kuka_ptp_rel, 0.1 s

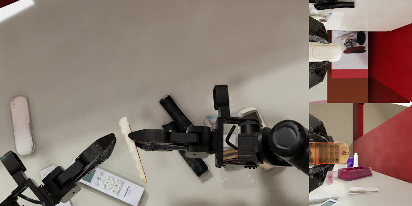R joints 1 -33 28 -87 -99 37 31, 353 -13 192, 42 91 0, 0 0 -100, 44. L joints -3 29 -18 -80 89 53 -34, 367 22 192, 34 -94 1, -1 0 100, 35. Camera 154 16 1181, 25 -10 -96, -38 -92 0

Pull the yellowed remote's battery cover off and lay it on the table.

R: GRIP(0.0)
L: PTP_REL {A1 -0.34, A2 -0.26, A3 -0.13, A4 0.30, A5 -0.06, A6 -0.01, A7 0.11}
L: GRIP(35.2)
